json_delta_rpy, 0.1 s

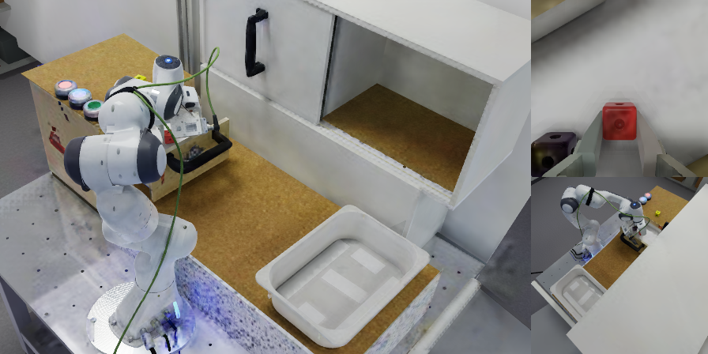R 303 -320 139, 23 -14 -96, -50 -87 0, 33. Camera -920 620 1294, 49 -58 -65, -73 -68 5

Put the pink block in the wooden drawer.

{"arm": {"grip": 0.29}}
